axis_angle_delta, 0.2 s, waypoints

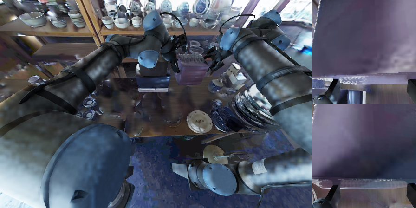R 604 -346 374, 13 55 -83, 99 3 17, 88. L 602 -177 372, 19 -56 -80, -98 -4 -20, 88. Camera 81 6 760, 52 -6 -85, -5 -100 3

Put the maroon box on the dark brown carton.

right position: 0.5 0.9 6.9; rotation: 0.38 -0.75 0.54 0.4
left position: 0.4 0.5 6.9; rotation: -0.64 -0.58 -0.50 0.5
